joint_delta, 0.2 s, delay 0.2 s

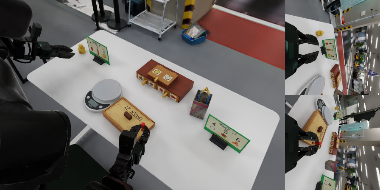R joints 43 -19 1 -120 -10 -1 10, 347 -190 71, 88 34 -32, 36 -93 0, 14. L joints 34 49 17 -114 44 17 -11, 445 383 106, 84 -27 -47, -31 -95 0, 29. Camera 5 -475 805, 50 41 -76, 64 -77 0

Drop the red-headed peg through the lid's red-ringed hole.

R483486517532497481490486 L500500500500500500500501
